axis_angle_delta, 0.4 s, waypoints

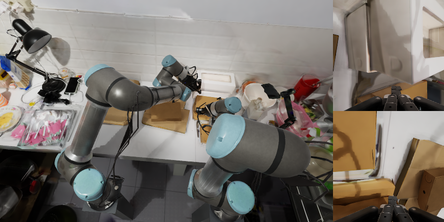R 479 -175 96, 40 35 -85, -11 94 34, 0. L 633 -177 116, -3 -69 -72, -4 -72 69, 1. Camera -165 -1 1015, 57 2 -82, 7 -100 2

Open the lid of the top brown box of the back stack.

right position: 0.1 0.0 -1.3; rotation: 0.56 0.77 0.31 0.2
left position: 0.3 0.1 -1.3; rotation: 0.02 0.85 -0.53 0.1; gripper: 0.0
